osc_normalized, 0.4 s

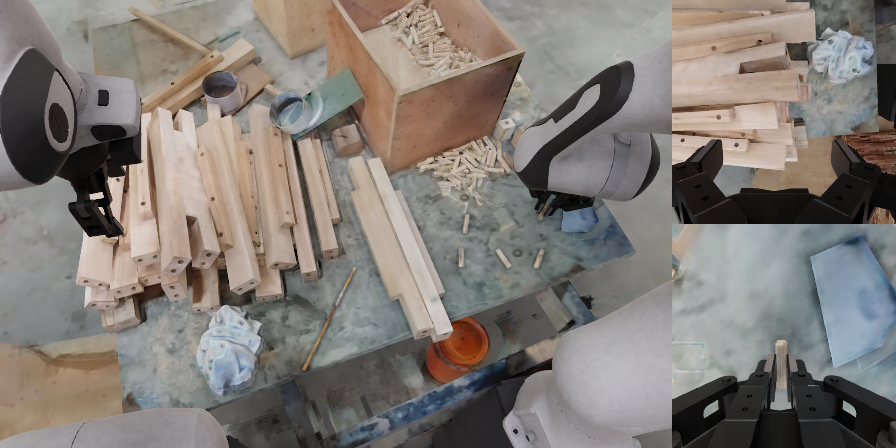R 362 -411 41, 0 1 -100, -64 -77 -1, 8. L 337 299 315, 2 1 -100, -100 1 -2, 85. Camera -67 72 882, 48 -8 -87, -18 -98 -1

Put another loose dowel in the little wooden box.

[0.486, -0.132, 0.219, -0.004, -0.002, -0.423, 0.99, 0.000, 0.000, 0.000, 0.000, 0.000, 0.000, -1.00]
